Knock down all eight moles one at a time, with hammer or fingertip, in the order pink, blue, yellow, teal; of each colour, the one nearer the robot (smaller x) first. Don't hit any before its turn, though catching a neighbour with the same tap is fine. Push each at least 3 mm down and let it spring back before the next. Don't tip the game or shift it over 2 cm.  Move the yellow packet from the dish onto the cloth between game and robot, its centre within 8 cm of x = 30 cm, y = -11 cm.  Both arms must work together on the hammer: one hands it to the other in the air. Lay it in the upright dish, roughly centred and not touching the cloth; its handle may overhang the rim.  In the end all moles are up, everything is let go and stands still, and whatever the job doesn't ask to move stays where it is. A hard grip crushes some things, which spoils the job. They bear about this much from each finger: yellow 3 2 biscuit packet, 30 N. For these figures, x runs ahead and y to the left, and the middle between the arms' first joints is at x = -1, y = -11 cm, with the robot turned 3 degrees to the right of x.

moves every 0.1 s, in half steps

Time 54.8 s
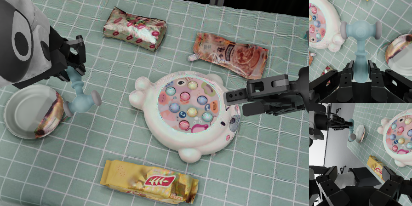C564 R538647322414552504552584516085e560540230 L463672353526596509408528473026e428539259

R524496513 L435508492489496513490
R521496512 L431510495489496517490
R514500507 L420514500488496519490
R507502505 L436510500489496515490
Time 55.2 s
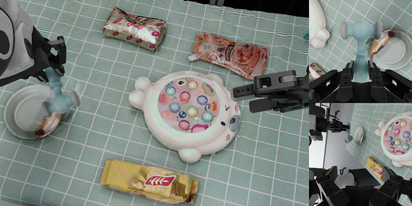C564 R541646323415552506552584515085e560540229 L452673354518598506406519470026e428539259

L434518501489496517490
R498504500 L431526501488496519490
R498504500 L422534501486496522490
R498504500 L438530500488496517490
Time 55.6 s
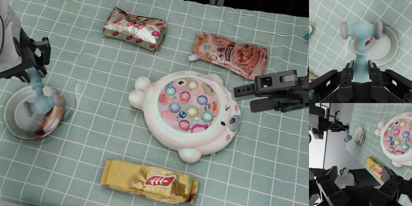C564 R541646323415552506553584515085e560540229 L441677355509600503406510468026e430540263

R498504500 L451538499489496515490
R498504500 L463544498491498512490
R498504500 L469546497492498510490
R498504500 L473544500494498510490
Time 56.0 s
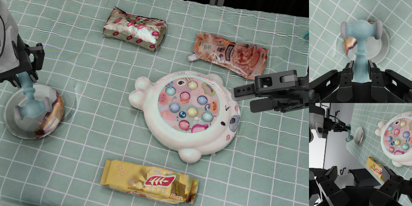C564 R541646323415552506552584515085e560540230 L436683355503600499406502467026e434541269

R498504500 L476538501497498507490
R498504500 L482532502
L488526501
L494522499
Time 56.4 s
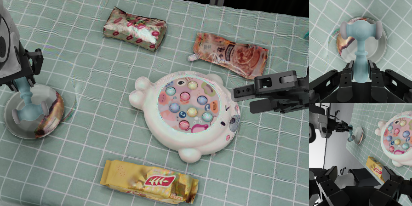C564 R541646323415552506552584515085e560540230 L433688355499600498406499466026e438543274

L498520498
L502520498
L504520499
L504514499
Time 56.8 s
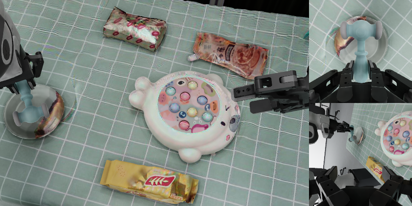C564 R541646323415552506552584515085e560540230 L433690355499600498406499466026e440544277

L502508500
L502504500
hold
L503500497
